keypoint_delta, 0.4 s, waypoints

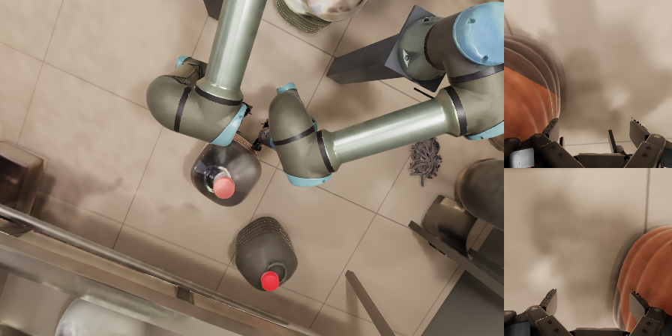R 94 1429 -167, -24 97 -2, -50 -14 -86, 87. L 30 1375 -110, 35 90 -25, 55 2 84, 87. Camera 1531, 4 97 -22, 100 -5 0

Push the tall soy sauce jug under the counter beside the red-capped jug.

R495492493504501503494497498 L502496492494503484494495496
